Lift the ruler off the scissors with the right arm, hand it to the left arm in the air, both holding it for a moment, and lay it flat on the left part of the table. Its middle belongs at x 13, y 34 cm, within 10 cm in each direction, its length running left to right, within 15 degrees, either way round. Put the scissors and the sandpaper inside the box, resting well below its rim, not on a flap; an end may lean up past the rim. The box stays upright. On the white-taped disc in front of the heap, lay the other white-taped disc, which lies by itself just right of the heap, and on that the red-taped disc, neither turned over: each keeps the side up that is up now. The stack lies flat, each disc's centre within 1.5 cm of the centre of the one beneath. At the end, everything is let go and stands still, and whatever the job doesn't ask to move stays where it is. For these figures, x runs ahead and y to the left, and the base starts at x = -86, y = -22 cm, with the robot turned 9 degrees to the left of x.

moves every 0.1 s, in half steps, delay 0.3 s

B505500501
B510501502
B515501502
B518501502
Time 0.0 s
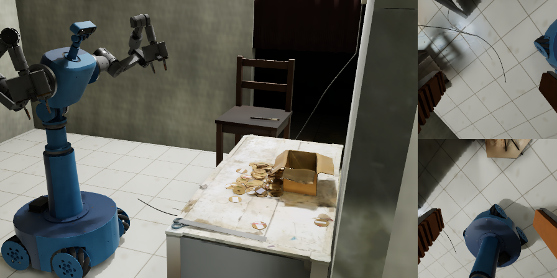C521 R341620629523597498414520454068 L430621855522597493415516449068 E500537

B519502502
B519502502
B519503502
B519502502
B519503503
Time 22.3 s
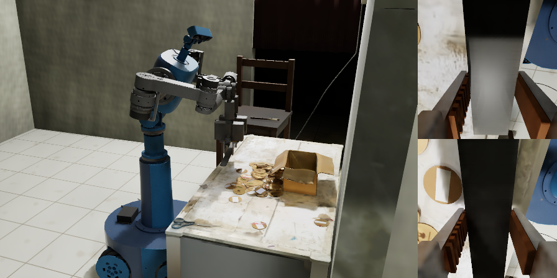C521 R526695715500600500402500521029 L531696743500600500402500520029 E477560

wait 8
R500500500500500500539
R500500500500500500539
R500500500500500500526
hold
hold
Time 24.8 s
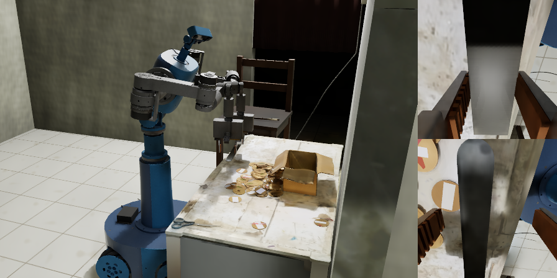C521 R524690709500600500402500520068 L545700767500600500403500526029 E477560

R504506439 L598504578500508500490
R503506434 L598504578500508500490
R505506433 L598504578500508500490
R507508432 L596504577500508500490
R505508433 L593504574500508500490
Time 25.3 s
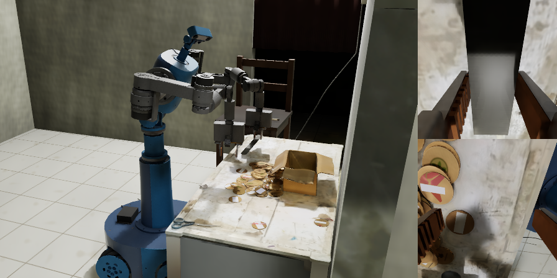C521 R525690694500600500402500520068 L571701788500600500407500536029 E477560

R504508431500504500500 L579510562500508500490
R504508431 L563516548500506500490
R504508431 L539530528
R505506433 L516542511
R505506433 L504540502
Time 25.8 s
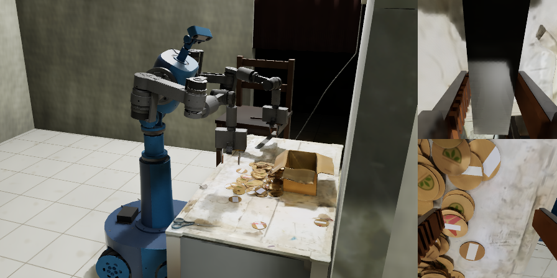C521 R526691679500600500402500521068 L593702806500600500410500543029 E477560

R502508432 L500534500
R502508432 L500526500
R504508431 L500518500
R505508436 L500508500500500500518
R503510441 L499502498500502500518
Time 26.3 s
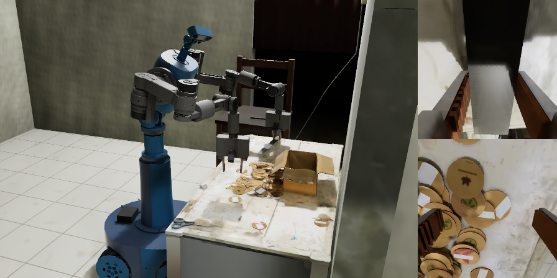C521 R527694659500600500402500521068 L599712810500600500410500544029 E477560

R503516448 L499490498500502500510
R501520457500504500500 L500478500
R500528467 L497454502
R501534471 L492432503
R501538478 L470420509
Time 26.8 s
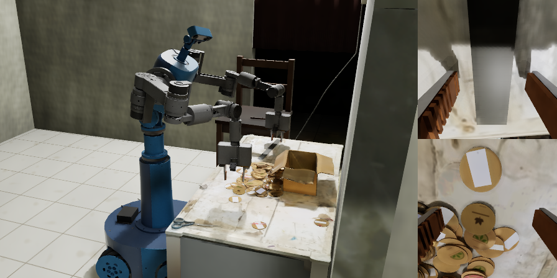C521 R528697644500600500402500521068 L599712809500600500411500546047 E477560

R500542486 L449416513
R500540493 L426424521
R499536498 L409432524
R500528500 L420446522
R500522500 L434456518
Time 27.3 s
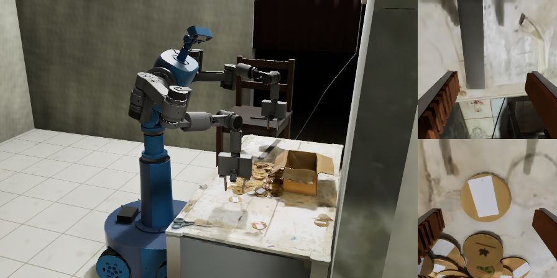C521 R528706638500600500403500523068 L590693810500600500411500546047 E477560

R498514501 L457470511
R498510501 L475484506
R500504500 L489494505
L497498502
hold
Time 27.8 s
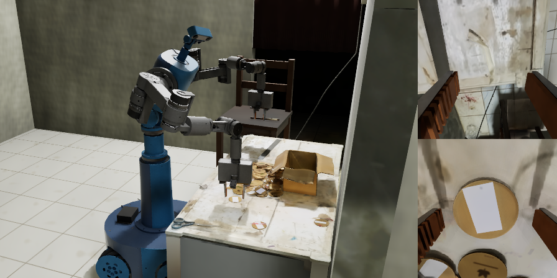C521 R529712638500600500403500523068 L573682815500600500411500546047 E477560

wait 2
R502502499
R502504499
R502504499
R502504499
R503504498
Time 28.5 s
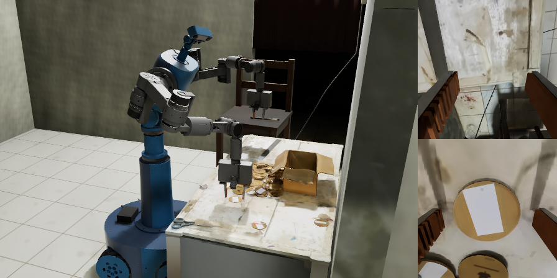C521 R529713637500600500403500523068 L572681815500600500411500546047 E477560

R503504498
R502504499
R500504500
R500504500
R500504500
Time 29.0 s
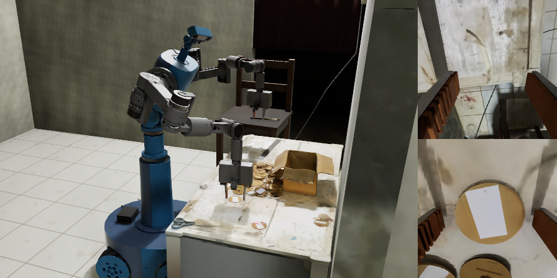C521 R529714637500600500403500523068 L572681815500600500411500546047 E477560

R500504500
R502504499
R501504497
R499506498
R500506500
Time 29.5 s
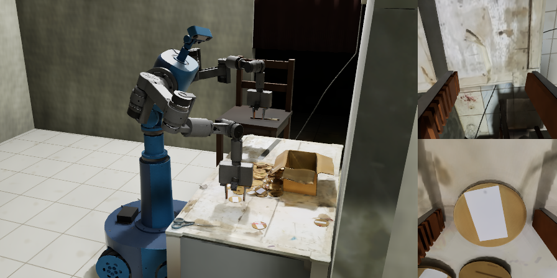C521 R529715637500600500403500523068 L572681815500600500411500546047 E477560

R500504500
R500500500
hold
R500500500
hold
R500500500500500500479
R500500500500500500479
R500500500500500500493
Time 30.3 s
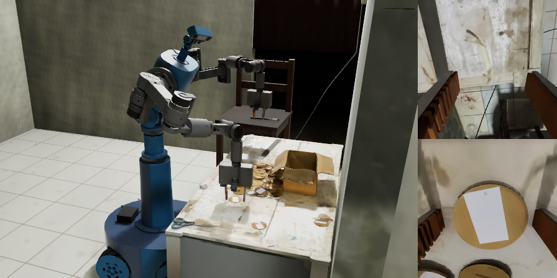C521 R529715637500600500403500523068 L572681815500600500411500546047 E477560

R500500500500500500493
R500502500500500500493
R498492501
R500480500
R502464499
R500452500
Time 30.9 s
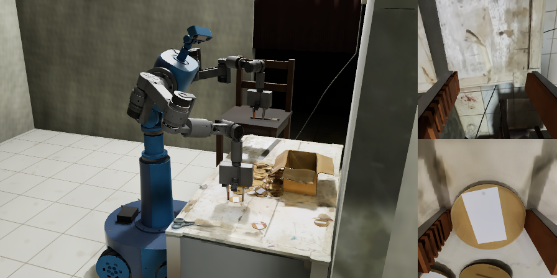C521 R530715637500600500403500523054 L572681815500600500411500546047 E477560

R500470500
R502492499
hold
hold
R499496506
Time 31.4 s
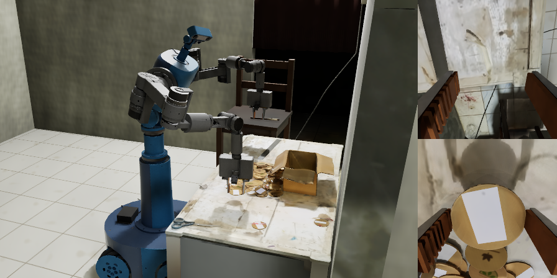C521 R530707638501600500402501522054 L572681815500600500411500546047 E477560

R501490513
R506476532
R508466547
R513474570500490500490
R516486589500480500490
R518494607500474500504
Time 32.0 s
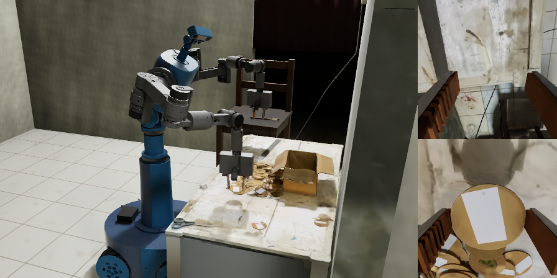C521 R530704642500600500403500523054 L572681815500600500411500546047 E477560

R519500616500472500500
R519502620500472500490
R519502620500472500490
R517500621500472500504
R517500621501472502500
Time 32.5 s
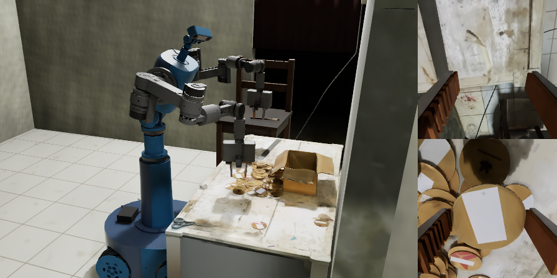C521 R534701667500600500400500504054 L572681815500600500411500546047 E477560

R516504615501474502490
R516504611500474500490
R511514585500480500504
R507524564500486500500
R504538536500494500490
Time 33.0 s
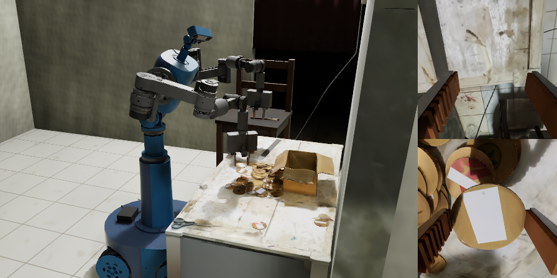C521 R539701695500600500402500482054 L572681815500600500411500546047 E477560

R499548517
R499542506500500500504
R498532501
R498520501500500500490
R500514500
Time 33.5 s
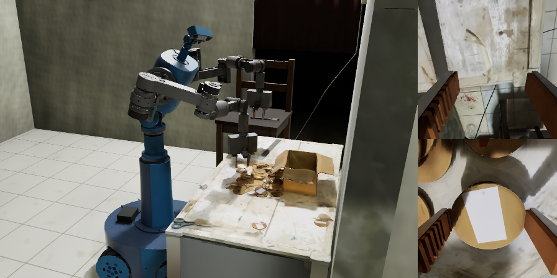C521 R541709709500600500404500471054 L572681815500600500411500546047 E477560

R500508500500500500504
hold
R500500500500500500490
hold
R500500500500500500515
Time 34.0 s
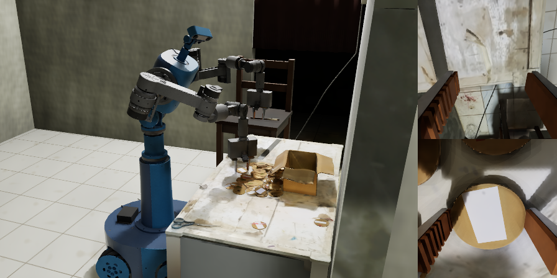C521 R541714709500600499404500471054 L572681815500600500411500546047 E477560

R500500500500500500515
R500500500500500500505
hold
hold
hold
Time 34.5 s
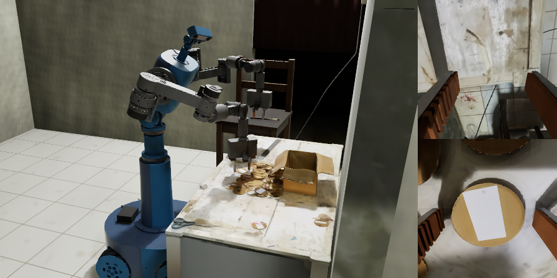C521 R541714709500600499404500471068 L572681815500600500411500546047 E477560

R500490500
R500482500
R502462492
R501446483
R504454457500492500500
R505466436500486500500
R506482409500484500500
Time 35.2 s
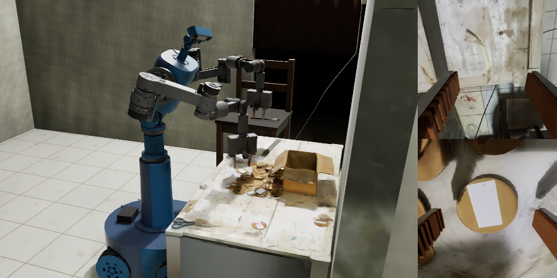C521 R541708709500600500404500470068 L572681815500600500411500546047 E477560

R508496389500482500500
R508500377500480500500
R507500373500480500500
R507502373500482500500
R507502373500480500500
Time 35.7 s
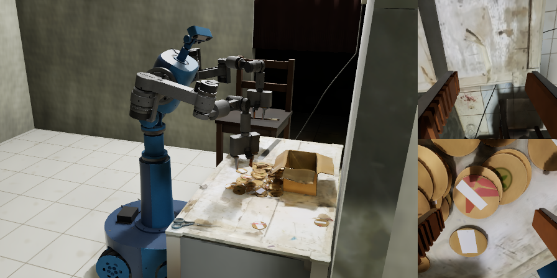C521 R542702690500600500409500458068 L572681815500600500411500545047 E477560

R506500374500480500500
R506500374500482500500
R506500374500482500500
R506500374500480500500
R507500375500480500500
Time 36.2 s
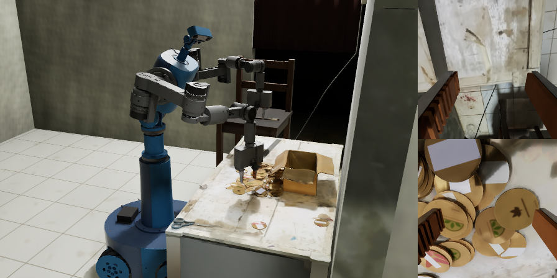C521 R544702654500600500422500438068 L572681815500600500411500545047 E477560

R507500375500482500500
R505500376500482500500
R505500376500480500500
R505500379500480500500
R505500384500482500500
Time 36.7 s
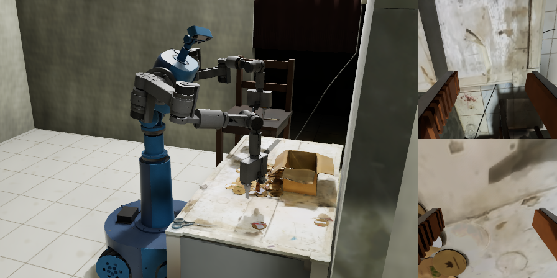C521 R546702621500600500437500422068 L572681815500600500411500545047 E477560

R504510405500484500500
R504520427500486500500
R503538456500494500500
R501554476
R499544491
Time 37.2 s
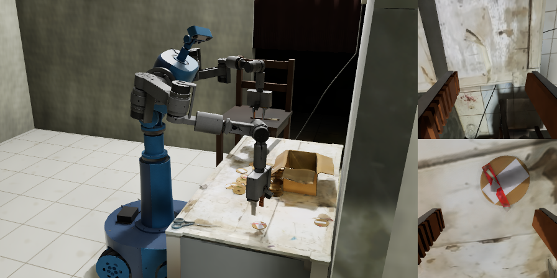C521 R547703591500600500452500412068 L572681815500600500411500546047 E477560

R498530501
R500514500
R500504500
hold
hold
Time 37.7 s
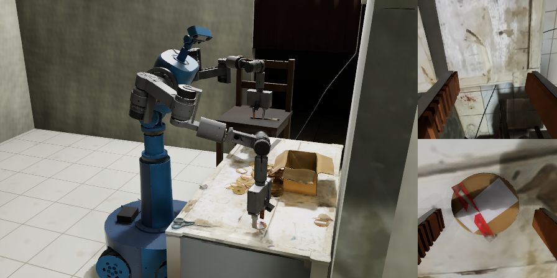C521 R548712587500600500453500412068 L572681815500600500411500546047 E477560

R501502502
R503504501
R504504500
R504504500
R503504501
R503504501
R504504500
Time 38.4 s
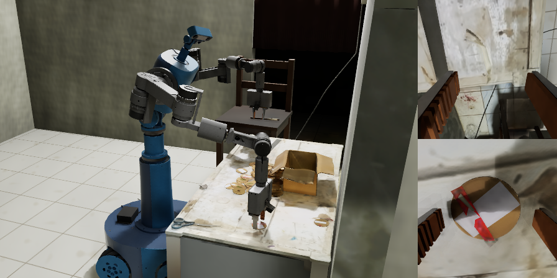C521 R548713587500600500453500412068 L572681815500600500411500546047 E477560

R503504501
hold
R500504500
R500504500
R500504500
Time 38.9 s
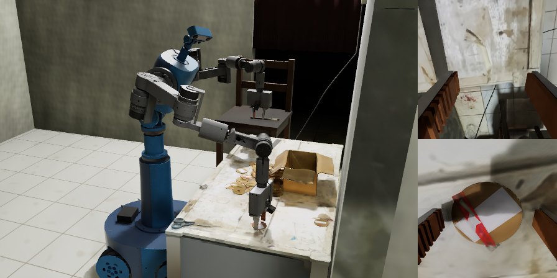C521 R549714586500600500453500412068 L572681815500600500411500546047 E477560

R500504500
R500506500
R500506500
R501504502
R499504503
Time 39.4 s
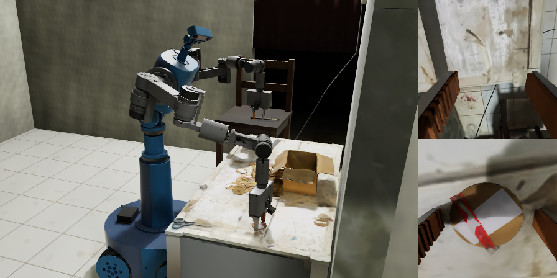C521 R549715586500600500453500412068 L572681815500600500411500546047 E477560

R500500500
R500500500
R498500501
hold
R500500500500500500479
R501500502500500500479
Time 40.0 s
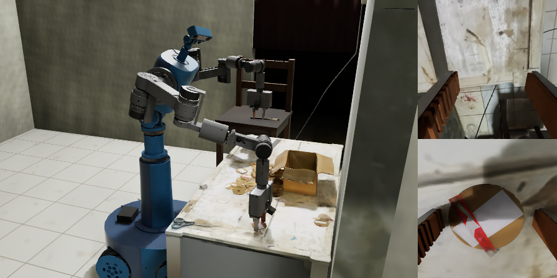C521 R549715587500600500454500411068 L572681815500600500411500546047 E477560

R500502500500500500493
R500502500500500500493
R500500500500500500493
R500490500
R500482500
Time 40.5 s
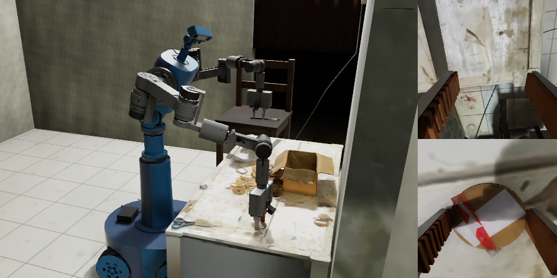C521 R549715587500600500454500411054 L572681815500600500411500546047 E477560

R500466500
R500452500
R501470497
R499492498
hold
hold
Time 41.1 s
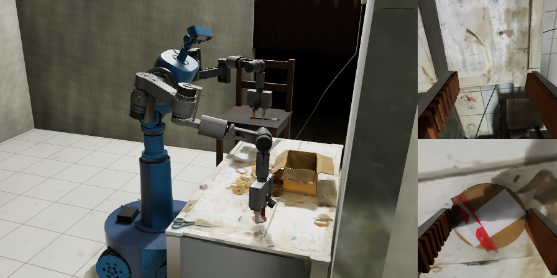C521 R549708587500600500454500411054 L572681815500600500411500546047 E477560

hold
hold
R501496509
R499492517
R498480539
R497470556
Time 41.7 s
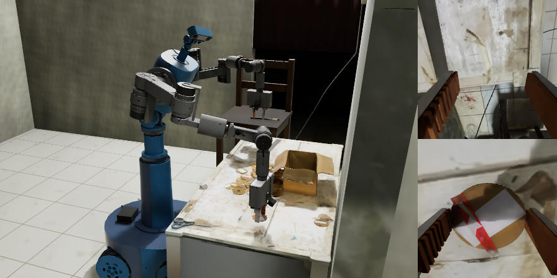C521 R549707587500600500454500411054 L572681815500600500411500546047 E477560

R494474581
R492480604
R492490616500502500490
R493498620
R492502626500500500504
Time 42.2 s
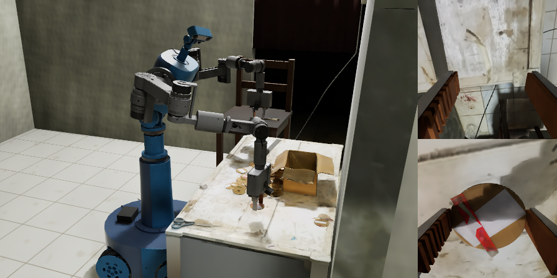C521 R548702603500600500453500412054 L572681815500600500411500546047 E477560

R492502626
R492502626500502500490
R492502626
R492502626500500500504
R493502627
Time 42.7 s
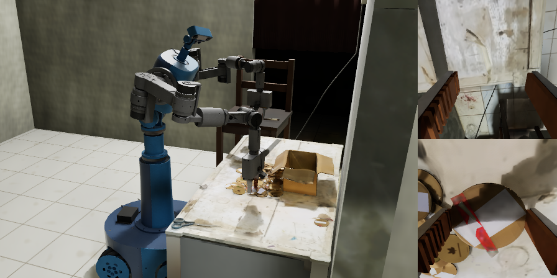C521 R546701635500600500450500414054 L572681815500600500411500546047 E477560

R493502627501502502490
R493502627
R491500629500500500504
R491500629
R492502626500502500490
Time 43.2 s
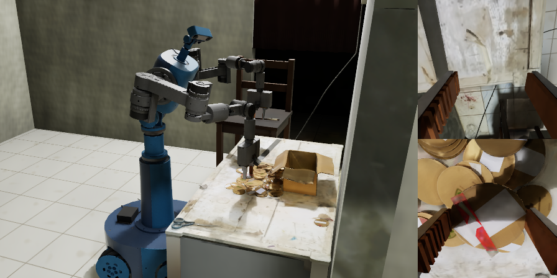C521 R544701668500600500447500415054 L572681815500600500411500546047 E477560

R491502624
R491510602500500500504
R493520582
R495534548500500500490
R494546525
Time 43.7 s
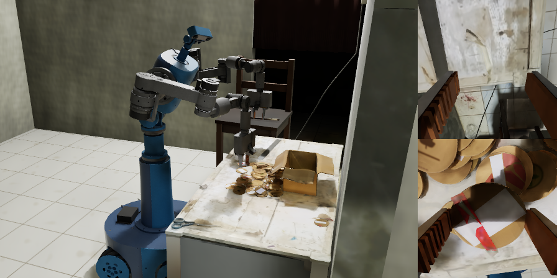C521 R542701700500600500445500416054 L572681815500600500411500546047 E477560

R498542508500500500504
R498534504
R498524501501500502490
R498516501
R498508501500500500504
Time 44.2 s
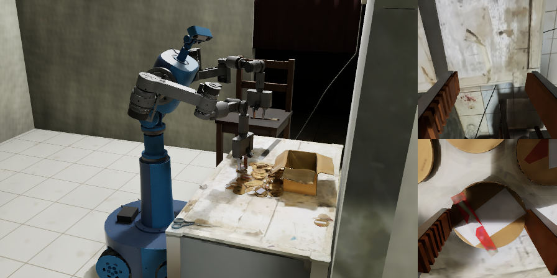C521 R542711709500600499445500417054 L572681815500600500411500546047 E477560

hold
R500500500500500500490
hold
R500500500500500500504
R500500500500500500515
